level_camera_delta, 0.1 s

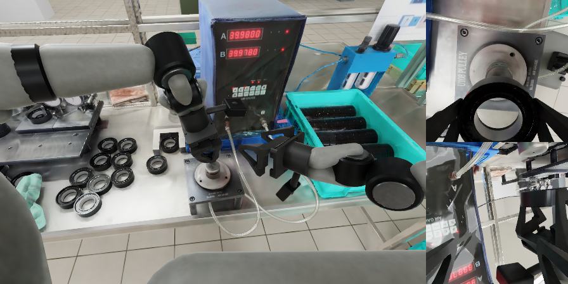R 95 342 338, -66 30 69, -74 -13 -65, 79. L -13 378 351, 25 97 5, 29 -2 -96, 67. Base. Camera 564, 0 71 70, 100 0 0

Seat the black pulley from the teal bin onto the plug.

R543502518501501499501 L502513500502501501489 B500500500
